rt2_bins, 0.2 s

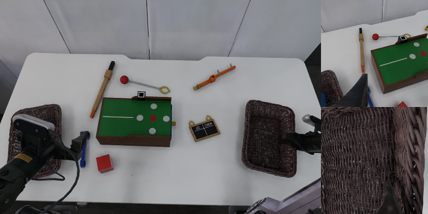R 273 -533 45, 28 24 -93, -27 -91 -32, 49. L 220 231 319, 81 -27 -53, -32 -95 -1, 99. Camera -20 -15 884, 48 -1 -88, -1 -100 1

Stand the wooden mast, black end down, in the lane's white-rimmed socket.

0 128 128 128 128 128 128 127 128 128 128 128 128 128 0
